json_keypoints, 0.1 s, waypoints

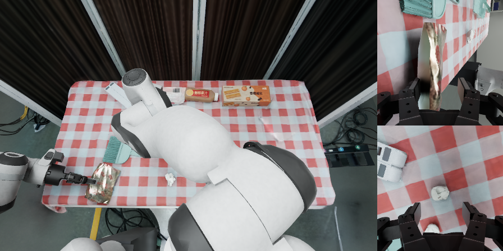R 520 113 89, 0 0 -100, -29 -96 0, 55. L 281 346 50, -12 -87 -47, -7 -47 88, 48. Camera 181 -47 886, 39 1 -92, 2 -100 -1
{"right": {"points": [520.8, 113.8, 209.2, 531.2, 149.5, 89.1, 509.5, 77.3, 89.4]}, "left": {"points": [295.7, 450.7, 106.8, 278.5, 330.0, 80.4, 283.0, 361.9, 20.2]}}

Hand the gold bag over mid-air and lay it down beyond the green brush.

{"right": {"points": [522.8, 113.7, 199.2, 542.7, 145.2, 79.1, 502.1, 81.7, 79.4]}, "left": {"points": [295.5, 461.0, 96.3, 278.3, 340.1, 70.6, 282.8, 371.8, 10.0]}}
